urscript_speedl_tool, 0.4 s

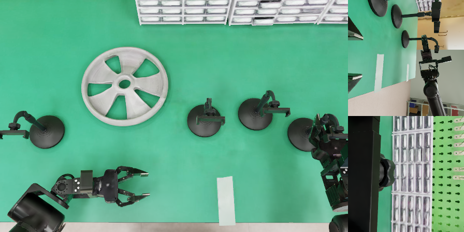R 415 820 304, 0 18 98, 100 0 1, 16. L -89 855 125, 98 18 8, 8 0 -100, 49. Camera 947, -1 93 36, 100 1 0

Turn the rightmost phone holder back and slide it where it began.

speedl(in_tool([-0.014, 0.004, 0.030, 0.00, 0.00, 0.00]), a=5) # right
rq_move(255) # right
speedl(in_tool([0.000, 0.000, 0.000, 0.00, 0.00, 0.00]), a=5) # left
rq_move(139) # left
